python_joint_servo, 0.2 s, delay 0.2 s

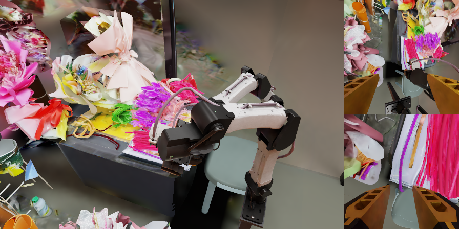R joints 61 135 123 -68 16 38, 281 186 85, 31 2 -95, 36 -93 10, 42. L joints 43 92 109 -94 40 30, 288 352 320, 56 -35 -75, 1 -90 43, 94. Camera 99 824 931, 27 -68 -68, -93 -36 -1
right.servo_j([1.065, 2.360, 2.139, -1.182, 0.278, 0.656])
right.gripper.move(0.042)
left.servo_j([0.750, 1.607, 1.895, -1.635, 0.699, 0.522])
left.gripper.move(0.094)

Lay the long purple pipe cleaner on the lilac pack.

right.servo_j([1.078, 2.105, 1.880, -1.106, 0.477, 0.831])
right.gripper.move(0.060)
